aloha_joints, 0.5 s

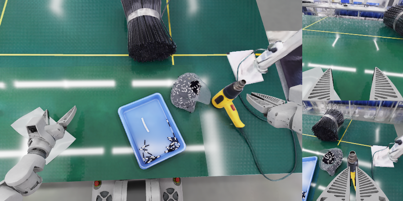R joints 79 -82 -160 -96 90 -35 8, 625 -442 254, 65 17 -74, 25 -97 -1, 13. L joints 69 49 17 -102 -67 27 28, 649 340 44, 81 2 -58, 9 -99 8, 119. Camera 423 -32 834, 32 -6 -95, -4 -100 5
[1.197, 0.857, 0.299, -1.779, -1.177, 0.466, 0.491, 0.99, 1.378, -1.432, -2.801, -1.670, 1.579, -0.615, 0.131, 0.11]

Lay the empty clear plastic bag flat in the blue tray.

[1.161, 0.823, 0.330, -1.717, -1.139, 0.441, 0.473, 1.00, 1.378, -1.432, -2.801, -1.670, 1.579, -0.615, 0.131, 0.12]
